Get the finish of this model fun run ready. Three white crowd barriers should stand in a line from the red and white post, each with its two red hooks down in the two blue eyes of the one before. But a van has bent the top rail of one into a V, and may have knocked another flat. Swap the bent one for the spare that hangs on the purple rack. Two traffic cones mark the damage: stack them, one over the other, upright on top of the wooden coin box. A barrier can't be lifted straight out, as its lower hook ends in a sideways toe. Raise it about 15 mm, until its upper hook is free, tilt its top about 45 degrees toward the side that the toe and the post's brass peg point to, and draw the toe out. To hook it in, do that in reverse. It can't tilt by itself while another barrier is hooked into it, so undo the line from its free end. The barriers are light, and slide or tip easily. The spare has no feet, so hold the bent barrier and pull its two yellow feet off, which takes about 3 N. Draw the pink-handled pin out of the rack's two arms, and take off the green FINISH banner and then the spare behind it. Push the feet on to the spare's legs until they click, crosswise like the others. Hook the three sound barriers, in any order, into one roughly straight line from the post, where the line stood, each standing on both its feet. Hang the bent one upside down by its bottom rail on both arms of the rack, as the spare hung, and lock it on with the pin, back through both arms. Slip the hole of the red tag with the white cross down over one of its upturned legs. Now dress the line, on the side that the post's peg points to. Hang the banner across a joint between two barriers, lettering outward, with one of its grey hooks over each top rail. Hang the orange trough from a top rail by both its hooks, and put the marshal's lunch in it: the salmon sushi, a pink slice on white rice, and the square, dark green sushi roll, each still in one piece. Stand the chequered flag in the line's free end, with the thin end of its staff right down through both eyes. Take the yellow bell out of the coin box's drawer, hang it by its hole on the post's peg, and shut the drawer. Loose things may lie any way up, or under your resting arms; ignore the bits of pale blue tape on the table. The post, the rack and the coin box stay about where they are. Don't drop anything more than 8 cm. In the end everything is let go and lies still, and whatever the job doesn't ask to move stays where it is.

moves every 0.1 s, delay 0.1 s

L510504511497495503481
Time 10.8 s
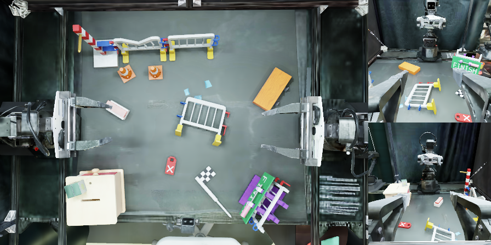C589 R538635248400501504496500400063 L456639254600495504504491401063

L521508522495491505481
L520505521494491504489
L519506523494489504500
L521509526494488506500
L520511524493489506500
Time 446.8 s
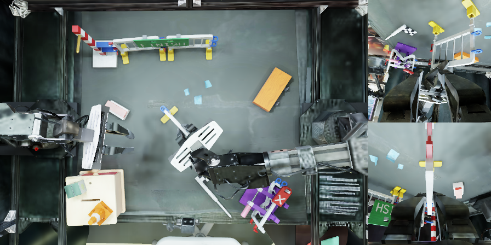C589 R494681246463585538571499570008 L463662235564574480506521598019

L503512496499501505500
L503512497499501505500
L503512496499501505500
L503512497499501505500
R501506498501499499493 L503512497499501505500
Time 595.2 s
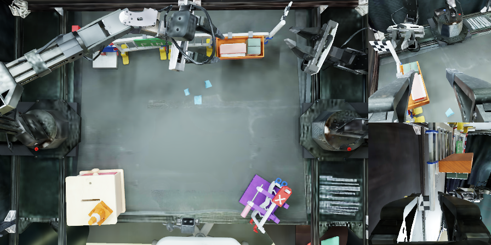C589 R567677313407496537538498593025 L521646296593534484481507402043

R500500499 L488510465503509505500
R500500500500500500500 L487511460503511506500
L490509467503509505500
L489509468503509505500
L485510466503510505500
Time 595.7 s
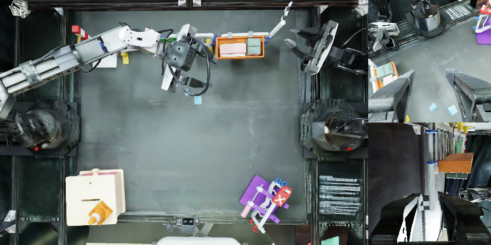C589 R567677313407496537538498593025 L518650282587541473466510406043

L483511460503511505500
L488508470503508504500
L486508470503509504500
L482511469504510505500
L479513464504511506500
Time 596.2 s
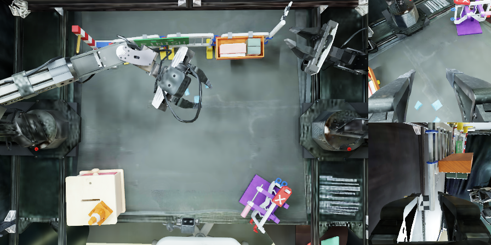C589 R567677313407496537538498593025 L513653268580548464453512413043

L484510472503508504500
L482511473503509504500
L478512472504510506500
L475514467505512506500
L481511474503509505500
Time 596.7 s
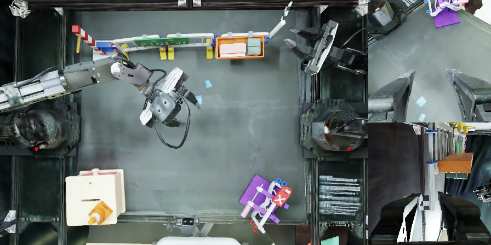C589 R567677313407496537538498593025 L505656255570555455439514422043

L479513476503509505500
L475515474504510506500
L471516470505512506500
L479513476504509505500
L477514479504509506500
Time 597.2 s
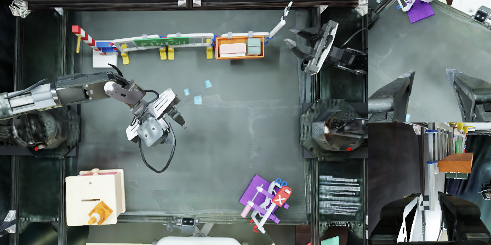C589 R567677313407496537538498593025 L496660243559563449427514433043

L472516479505510506500
L466517475505512507500
L476513481503508505500
L475514484504508505500
L470517483505510506500
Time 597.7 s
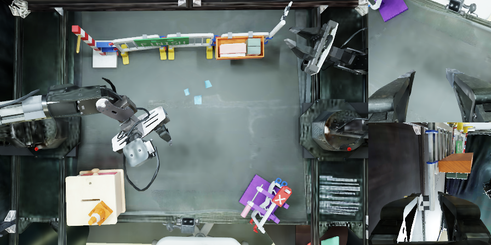C589 R567677313407496537538498593025 L485664234547570446417513445043

L464518480506512508500
L462520480506513508500
L461520482506513508500
L461520485506512508500
L460520489507513508500
